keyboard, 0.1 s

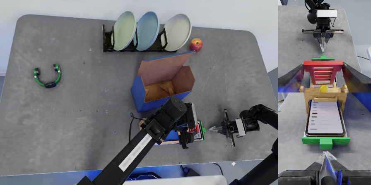R 489 828 158, -88 47 -8, -9 0 100, 0. L 323 663 145, 87 49 8, 9 0 -100, 57. Camera 860, 16 92 36, 99 -17 0

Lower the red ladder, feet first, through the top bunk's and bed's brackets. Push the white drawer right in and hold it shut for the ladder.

L> d1 f4 x41
